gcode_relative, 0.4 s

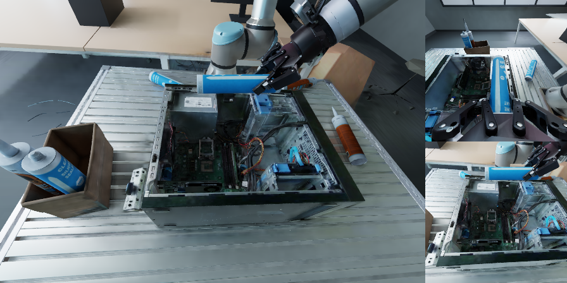R 355 36 233, 0 -61 -79, -100 1 0, 48. Camera 737 -123 486, -60 11 -80, 5 99 10

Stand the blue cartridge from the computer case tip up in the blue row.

G91 G1 X20.8 Y-75.5 Z75.0 A12.1 B-11.5 C-21.8 S36.5
